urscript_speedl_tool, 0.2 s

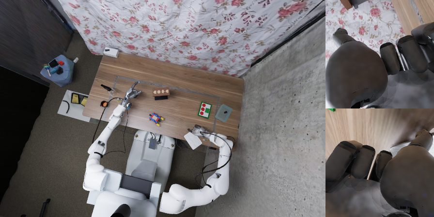R 292 1293 45, 12 99 11, 81 -3 -59, 80, tips -36 -125 236, -35 -219 234, 0 -139 141, 17 -145 132, 34 -150 121. L -189 1149 410, 98 -10 20, -14 40 90, 97, tips -55 117 234, -58 232 229, -8 139 139, 10 147 132, 30 150 125. Camera 1305, 0 98 20, 100 0 0

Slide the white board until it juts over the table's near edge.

speedl(in_tool([-0.032, 0.001, -0.006, 0.00, 0.00, 0.00]), a=5) # right
rq_move(38) # right
set_thumb([0.000, 0.000, 0.000]) # right
set_index([0.000, 0.000, 0.000]) # right
set_middle([0.000, 0.000, 0.000]) # right
set_ring([0.000, 0.000, 0.000]) # right
set_little([0.000, 0.000, 0.000]) # right
speedl(in_tool([0.000, 0.000, 0.000, 0.00, 0.00, 0.00]), a=5) # left
rq_move(0) # left
set_thumb([0.000, 0.000, 0.000]) # left
set_index([0.000, 0.000, 0.000]) # left
set_middle([0.000, 0.000, 0.000]) # left
set_ring([0.000, 0.000, 0.000]) # left
set_little([0.000, 0.000, 0.000]) # left
